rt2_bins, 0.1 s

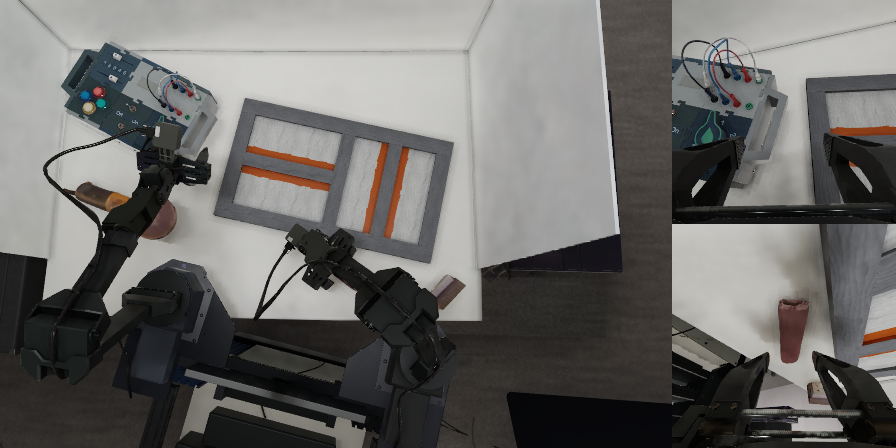R 151 -67 53, -14 -31 -94, 91 -41 0, 62. L 335 323 199, 71 5 -70, 0 -100 -8, 67. Camera 85 -73 1202, 15 3 -99, 22 -98 0

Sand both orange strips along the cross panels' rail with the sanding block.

0 128 128 125 128 128 128 21 128 128 128 128 128 128 0
